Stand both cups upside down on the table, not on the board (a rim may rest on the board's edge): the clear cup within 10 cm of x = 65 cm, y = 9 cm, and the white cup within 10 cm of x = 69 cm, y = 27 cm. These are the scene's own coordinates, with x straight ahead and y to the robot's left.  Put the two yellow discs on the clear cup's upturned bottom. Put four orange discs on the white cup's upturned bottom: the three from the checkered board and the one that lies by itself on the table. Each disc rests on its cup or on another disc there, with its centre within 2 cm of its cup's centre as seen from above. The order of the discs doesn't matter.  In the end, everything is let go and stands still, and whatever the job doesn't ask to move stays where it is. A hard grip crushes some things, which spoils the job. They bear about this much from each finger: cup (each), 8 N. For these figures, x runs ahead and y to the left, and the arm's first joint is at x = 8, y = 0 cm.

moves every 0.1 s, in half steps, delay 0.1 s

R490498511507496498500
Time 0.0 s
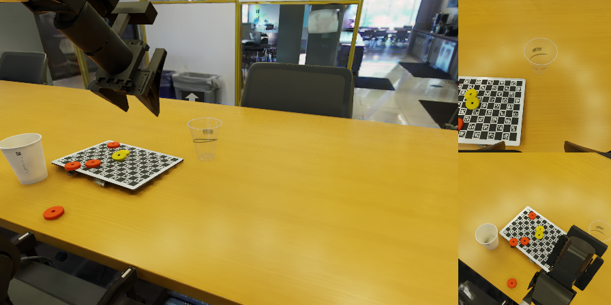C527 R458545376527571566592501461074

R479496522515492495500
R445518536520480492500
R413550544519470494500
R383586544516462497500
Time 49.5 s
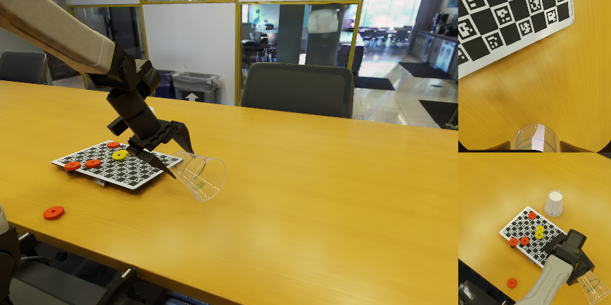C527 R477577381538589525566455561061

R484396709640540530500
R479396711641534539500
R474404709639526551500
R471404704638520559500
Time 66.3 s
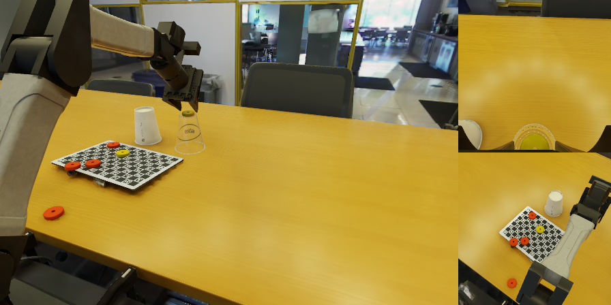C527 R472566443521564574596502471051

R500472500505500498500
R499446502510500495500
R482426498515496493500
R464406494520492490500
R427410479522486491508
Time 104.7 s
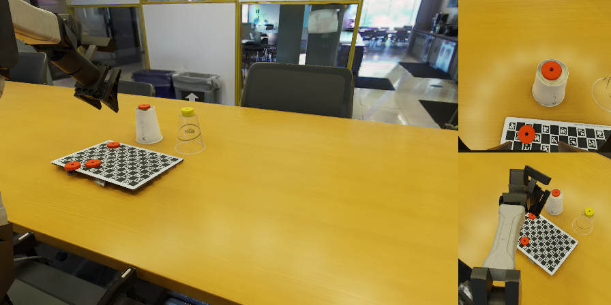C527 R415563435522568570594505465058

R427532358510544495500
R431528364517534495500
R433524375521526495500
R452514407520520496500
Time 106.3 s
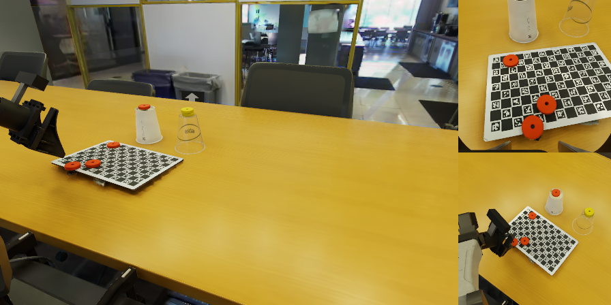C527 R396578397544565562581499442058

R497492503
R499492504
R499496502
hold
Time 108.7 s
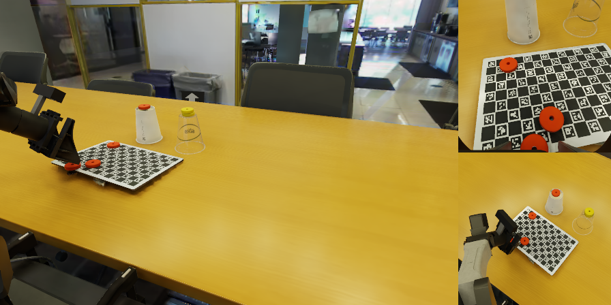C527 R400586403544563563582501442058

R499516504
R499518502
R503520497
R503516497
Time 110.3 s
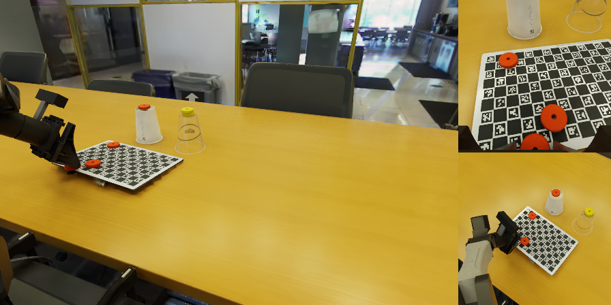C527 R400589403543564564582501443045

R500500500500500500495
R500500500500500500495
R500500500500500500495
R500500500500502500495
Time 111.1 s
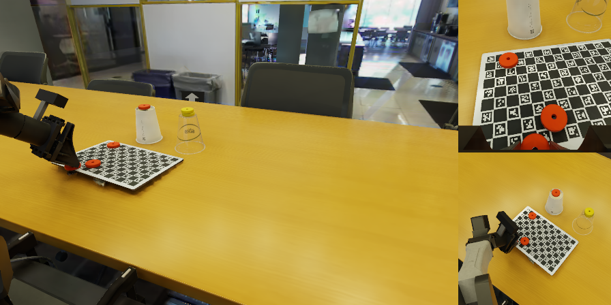C527 R400589403543564564582501443035

R504424531509492505500
R512390551508486507500
R534370586502478505500
R547358609498470506500
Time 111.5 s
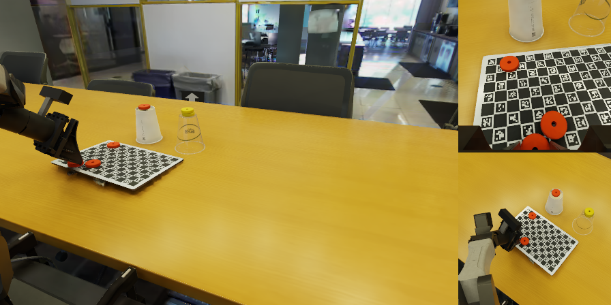C527 R402586407541565564584501446035

R562362619497460503500
R570386615492454499500
R573422606489446494500
R569442600488440492500
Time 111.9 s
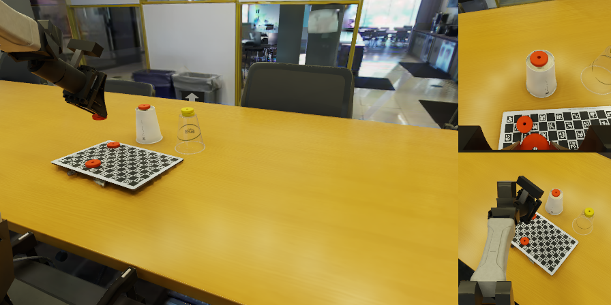C527 R415562430530562573590508456035

R566450595495438490500
R565444599504436489500
R551458590508444488500
R539476583510454489500
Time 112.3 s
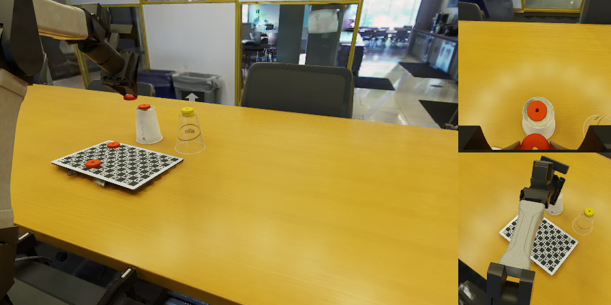C527 R429556446517561578597505476035

R513504566507468492500
R498524554504478495500
R489540532499486497500
R485544518496490499500
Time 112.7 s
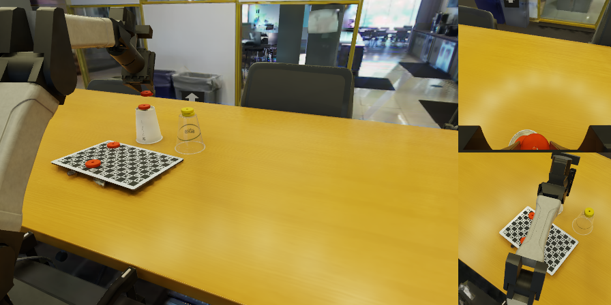C527 R438558460506556583600502492035

R486524510501494498500
R488510509
R485504505503496499500
R482498502500496500500
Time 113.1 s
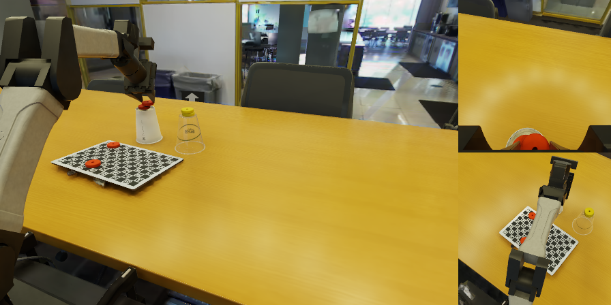C527 R437564460504558581600501494035

R483492500
R485492501
R485492501
R485492501
R485492501
R485492501
R485492501
R485492501
R487492500
R492492499
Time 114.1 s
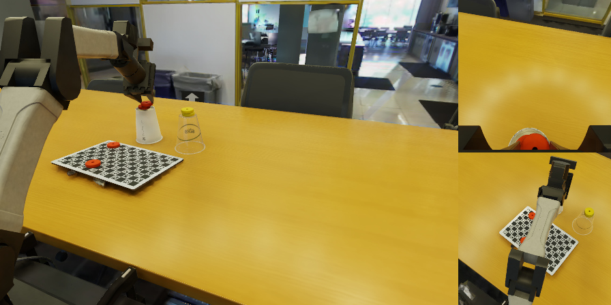C527 R436565461503558581600501495035

R498496499
R503496499
R504498499
R504502499
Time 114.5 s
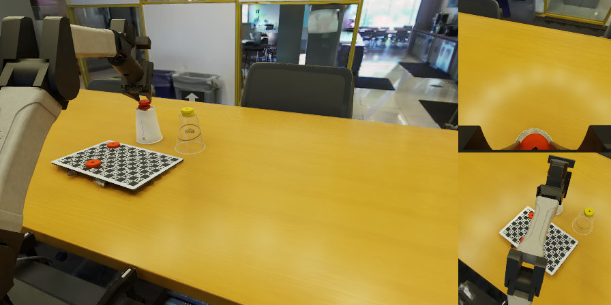C527 R435564461503558581600501496035

R504502499
R504502499
R504502499
R504502499
R504502501
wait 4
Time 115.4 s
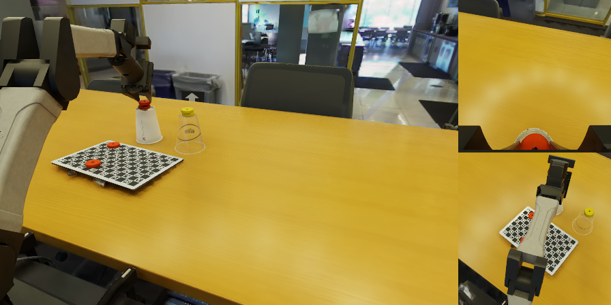C527 R435564461503558581600501496035

hold
R500500500500500500515
R500500500500500500515
R500500500500500500509
hold
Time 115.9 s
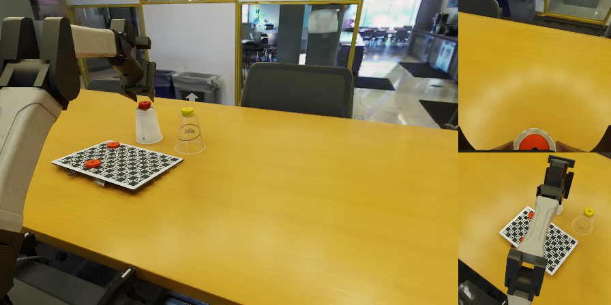C527 R435564461503558581600501496053

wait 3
R499470497506500500500
R499442497511500498500
R489424488516498497500
R479404480520496496500
R461418455518492496508
R440428441518490496508
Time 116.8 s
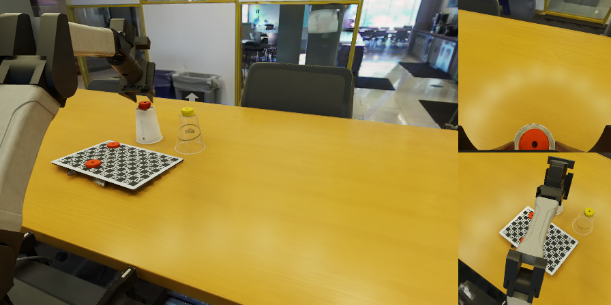C527 R435564459503559581600501496051

R417470429515484499505
R404506428514482503500
R407540427508482507500
R414558430507484509500
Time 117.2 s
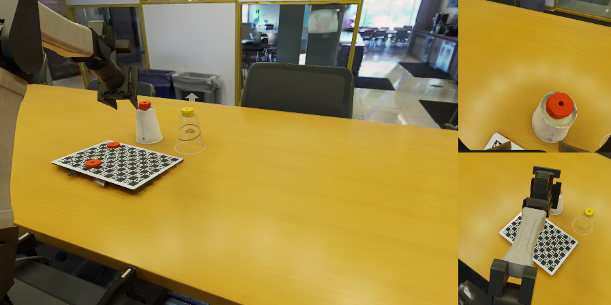C527 R425565446498561580600500503059

R436534448509488510500
R451506464514492509500
R470478489516496508500
R480468502516500508500
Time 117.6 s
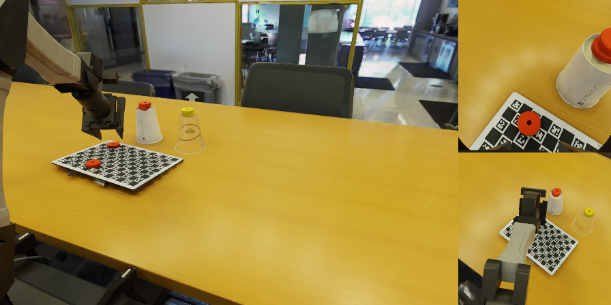C527 R415584432490568572599503511059

R485460505514500507500
R486462504513502507500
R487464502513502507500
R487464502513502507500
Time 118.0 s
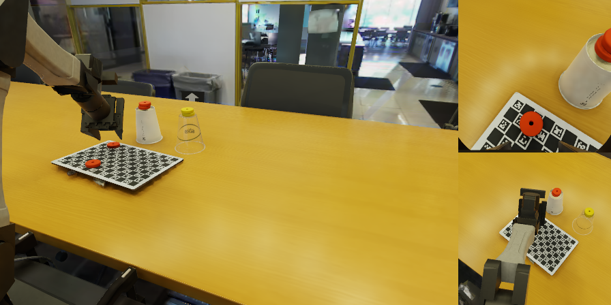C527 R414584433489567573599503512059

R487464502513502507500
R487464500513502507500
R489466500511500506500
R491470501509500503500
R494480504506500502500
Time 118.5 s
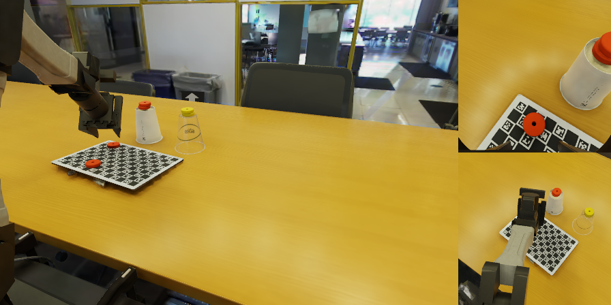C527 R413581433488564576599505511059

R498496499
R501508496
R502512494
R502510494
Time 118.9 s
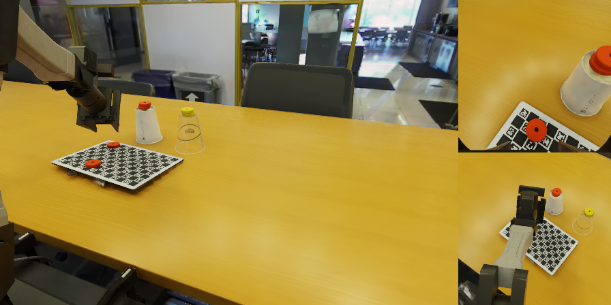C527 R412579433488562578599505511059

R502510494
R501510496
R501510496
R501508496
R501508496
R501508496
R501508496
R501508496
R501508496
R501506498
R503506499
R502504501
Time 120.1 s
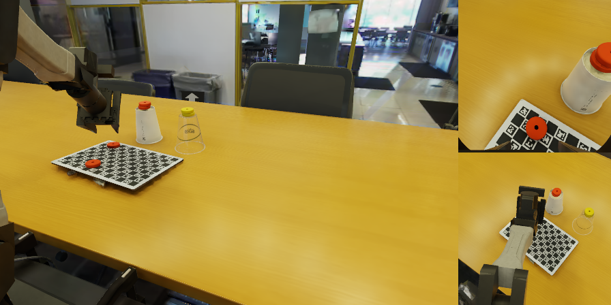C527 R412579433488563577599505511059

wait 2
R501508509
R500512517
R499522534
R497530552
R497532556506500500500
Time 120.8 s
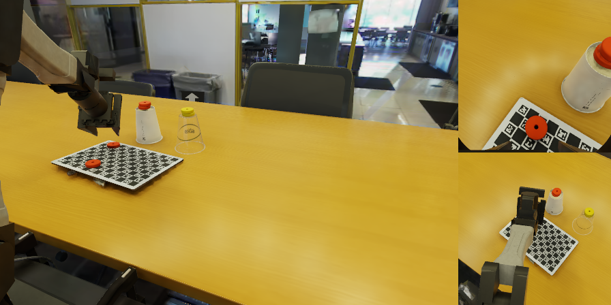C527 R412582434488564576599505511059

R497530552508500501500
R499528540508500501500
R498520537513500500500
R498504535515500501500
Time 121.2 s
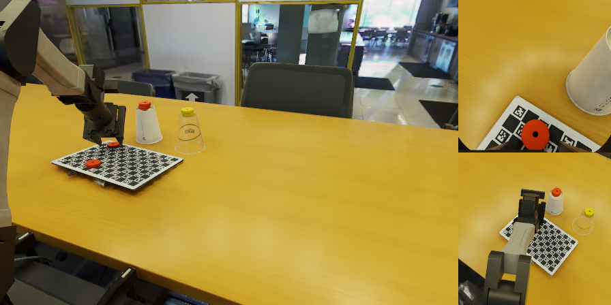C527 R412592436488568573599506511059

R499494534515500501500
R499498527513500500500
R498500523508500501500
R499498521508500501500
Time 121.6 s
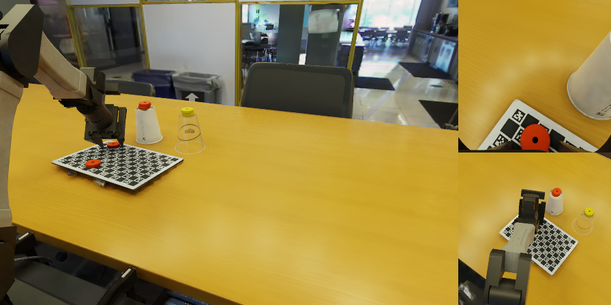C527 R412592438488566574599506511059

R499496521508500501500
R499496521508500501500
R499496521508500501500
R500496519508500501495
